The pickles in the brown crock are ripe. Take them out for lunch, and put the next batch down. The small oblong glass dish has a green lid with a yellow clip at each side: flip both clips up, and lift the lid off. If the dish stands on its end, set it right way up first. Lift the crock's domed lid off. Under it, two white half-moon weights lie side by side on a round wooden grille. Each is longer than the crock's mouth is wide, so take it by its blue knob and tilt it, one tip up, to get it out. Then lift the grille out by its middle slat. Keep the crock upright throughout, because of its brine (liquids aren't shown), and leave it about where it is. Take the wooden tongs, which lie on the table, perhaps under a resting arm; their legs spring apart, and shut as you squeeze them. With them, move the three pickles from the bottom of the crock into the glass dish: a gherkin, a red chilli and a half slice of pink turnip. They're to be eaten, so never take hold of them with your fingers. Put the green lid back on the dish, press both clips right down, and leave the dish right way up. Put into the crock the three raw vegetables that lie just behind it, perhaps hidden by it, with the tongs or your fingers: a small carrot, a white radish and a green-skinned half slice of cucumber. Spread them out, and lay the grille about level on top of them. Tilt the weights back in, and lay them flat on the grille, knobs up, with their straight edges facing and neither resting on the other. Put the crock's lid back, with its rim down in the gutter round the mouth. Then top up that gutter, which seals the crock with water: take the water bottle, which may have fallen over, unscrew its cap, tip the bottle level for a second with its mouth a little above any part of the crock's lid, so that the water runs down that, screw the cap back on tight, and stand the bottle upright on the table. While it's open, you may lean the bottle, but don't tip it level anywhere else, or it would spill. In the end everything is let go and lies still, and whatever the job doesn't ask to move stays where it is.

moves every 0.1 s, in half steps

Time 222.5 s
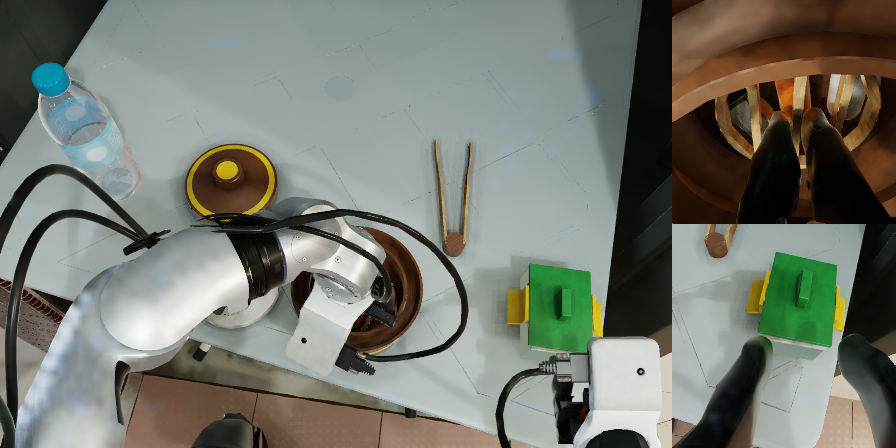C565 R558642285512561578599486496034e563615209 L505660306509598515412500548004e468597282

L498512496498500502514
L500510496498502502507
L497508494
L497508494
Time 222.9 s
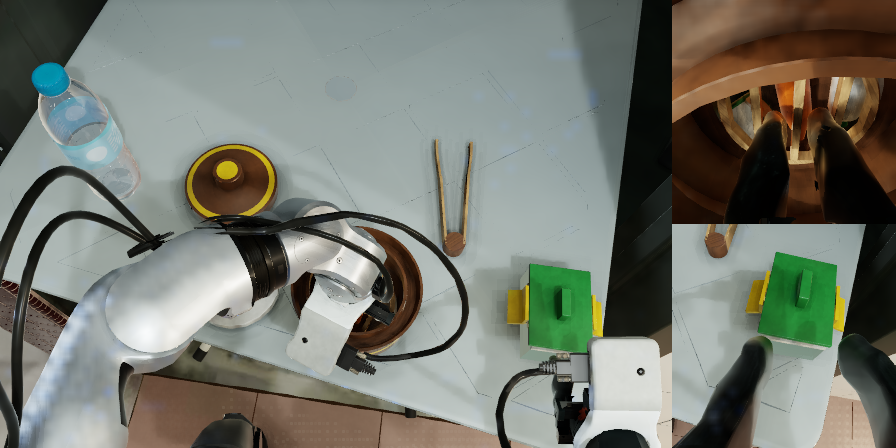C565 R558642285512561578599486496034e563615209 L506660306508598515412500548011e468598282

L497506494
L498506496
L500504496
hold
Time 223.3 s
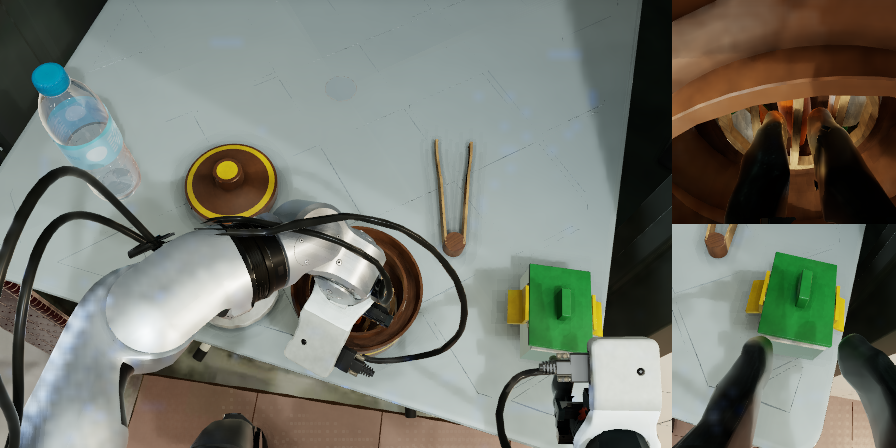C565 R558642285512561578599486496034e563615209 L505661306508599515413500549011e468597282

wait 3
L500462500
L500422500
L502392496498498498500
L501390490496496496500
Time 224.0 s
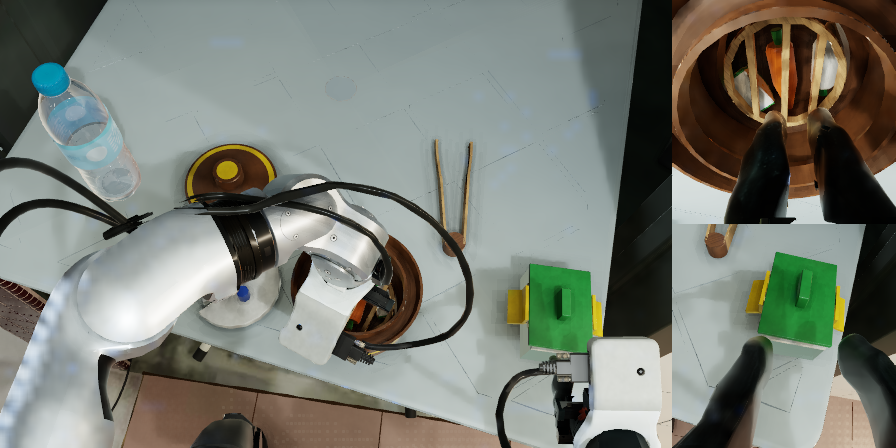C565 R558642285512561578599486496034e563615209 L504648307506598516412498548011e465591283

L479414492491482495504
L459436495489470493500
L449458496489462493507
L451466496491462493505
